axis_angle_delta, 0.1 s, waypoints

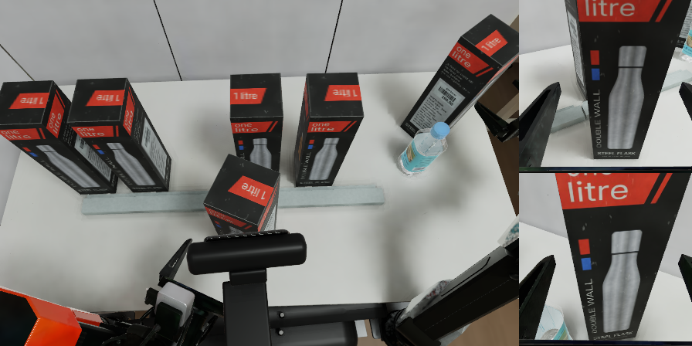R 396 -490 224, 88 47 -5, 48 -88 0, 94. L 105 48 227, 91 -41 -5, -41 -91 1, 94. Camera -2 -32 790, 41 1 -91, -2 -100 -2

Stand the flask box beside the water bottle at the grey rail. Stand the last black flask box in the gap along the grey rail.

right position: 0.8 -1.1 0.0; rotation: -0.02 0.01 1.00 7.8; gripper: 9.4
left position: 0.0 -1.0 0.0; rotation: 0.96 -0.04 -0.27 0.3; gripper: 9.4
